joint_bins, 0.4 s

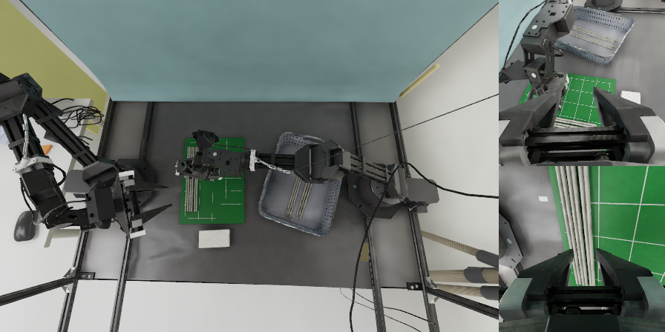R joints -1 58 -51 1 63 86, 33 193 55, -2 38 -92, 0 -92 -38, 29. L joints -60 -37 47 64 78 -86, -74 210 270, 31 -83 -47, -95 -28 -12, 39. Camera -141 -5 809, 27 1 -96, 2 -100 0

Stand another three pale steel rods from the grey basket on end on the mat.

129 78 197 125 125 140 116 128 128 128 128 128 128 158
